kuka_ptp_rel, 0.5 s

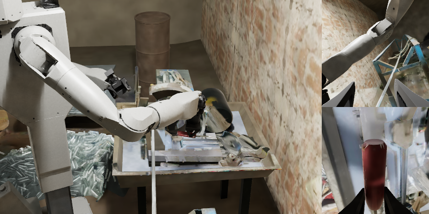R joints -46 -45 61 76 29 37 68, 634 -259 183, 1 23 -97, 48 85 21, 24. L joints 12 41 -46 -106 33 -36 49, 369 -38 368, -17 -94 29, -91 3 -42, 51. Camera -171 -1661 1260, 36 79 -50, 91 -42 0

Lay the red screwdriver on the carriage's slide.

R: PTP_REL {A1 1.72, A2 6.69, A3 4.11, A4 -9.15, A5 17.01, A6 -0.56, A7 -13.59}
R: GRIP(12.4)
L: PTP_REL {A1 -1.30, A2 -0.93, A3 1.57, A4 -0.04, A5 -0.35, A6 0.65, A7 1.23}
L: GRIP(52.3)
